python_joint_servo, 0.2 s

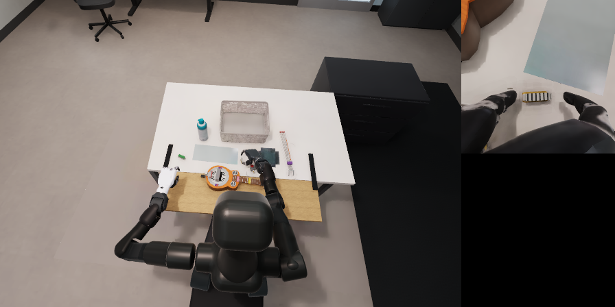R joints -65 -5 7 70 -61 -12 14, 625 -11 43, 2 54 -84, 94 27 20, 48, tips -17 86 169, -16 155 178, -33 104 137, -39 104 115, -53 104 115. L joints -8 60 -14 -27 31 26 -2, 423 339 174, 46 -46 -75, 81 -12 57, 30, tips 42 107 148, 42 164 146, 50 116 106, 63 116 91, 86 113 82. Camera -88 29 1286, 52 3 -86, 8 -100 2
right.servo_j([-1.132, -0.083, 0.120, 1.222, -1.057, -0.201, 0.251])
right.gripper.move(0.048)
right.move_thumb(-0.017, 0.086, 0.169)
right.move_index(-0.016, 0.155, 0.178)
right.move_middle(-0.033, 0.104, 0.137)
right.move_ring(-0.039, 0.104, 0.115)
right.move_little(-0.053, 0.104, 0.115)
left.servo_j([-0.135, 1.041, -0.250, -0.469, 0.550, 0.448, -0.030])
left.gripper.move(0.030)
left.move_thumb(0.042, 0.107, 0.148)
left.move_index(0.042, 0.164, 0.146)
left.move_middle(0.050, 0.116, 0.106)
left.move_ring(0.063, 0.116, 0.091)
left.move_little(0.086, 0.113, 0.082)

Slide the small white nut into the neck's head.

right.servo_j([-1.132, -0.083, 0.121, 1.222, -1.056, -0.200, 0.251])
right.gripper.move(0.045)
right.move_thumb(-0.017, 0.087, 0.169)
right.move_index(-0.016, 0.156, 0.178)
left.servo_j([-0.109, 0.810, -0.031, -0.551, 0.806, 0.450, -0.356])
left.gripper.move(0.036)
left.move_thumb(0.042, 0.108, 0.148)
left.move_index(0.042, 0.163, 0.146)
